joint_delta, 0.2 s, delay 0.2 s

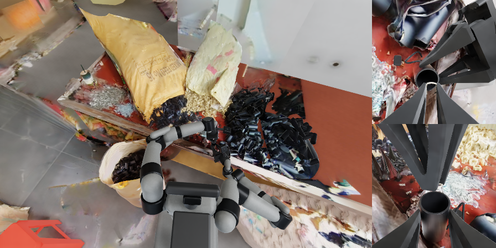R joints 32 78 -1 -146 43 -6 9, 396 -138 43, 84 50 -20, 51 -86 0, 31. L joints -62 5 -61 -89 4 69 -73, 408 -127 89, -22 -26 -94, -98 2 22, 11. Camera -163 20 1174, 53 3 -85, 7 -100 1

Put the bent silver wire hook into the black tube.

R500500500500500500500494 L503497497504495495506495
